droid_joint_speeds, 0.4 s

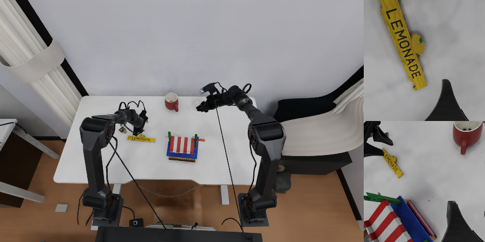R joints 9 116 -86 47 49 -58, 450 -102 275, 25 60 -76, 70 -65 -29, 31. L joints -8 125 -70 -11 20 -68, 435 211 112, 32 -15 -94, 87 -34 35, 43. Camera -135 -16 1090, 52 1 -85, 1 -100 -1

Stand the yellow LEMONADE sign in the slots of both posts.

[0.00, 0.00, 0.00, 0.00, 0.00, 0.00, 0.69, 0.29, 0.18, -0.15, -0.25, 0.32, 0.20, 0.56]
